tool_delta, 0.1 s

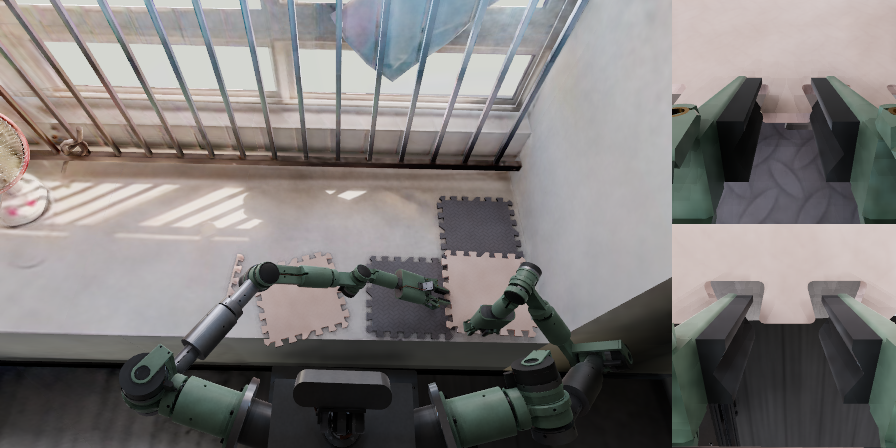R 443 1322 370, -1 100 0, 100 1 -6, 33. L 353 1321 489, 86 51 -5, -6 -1 -100, 24. Camera 1380, -1 86 51, 100 1 0

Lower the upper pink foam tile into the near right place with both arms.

R500500501500500499499 L500500500500500500476
